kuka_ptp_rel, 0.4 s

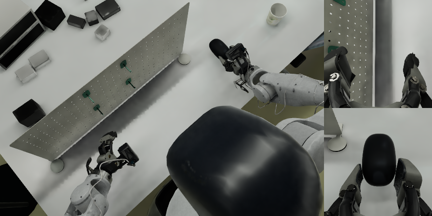R joints -121 -18 81 -96 -19 17 -25, 389 -504 92, 93 -11 -35, -7 -99 11, 53. L joints 36 -30 -8 -113 83 -10 -5, 390 73 167, 43 -74 -51, -77 0 -64, 84. Camera 140 91 1248, 21 -20 -96, -68 -73 0

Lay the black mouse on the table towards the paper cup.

R: PTP_REL {A1 5.69, A2 -4.54, A3 0.12, A4 6.30, A5 5.20, A6 -1.45, A7 4.20}
R: GRIP(40.0)
L: GRIP(85.0)
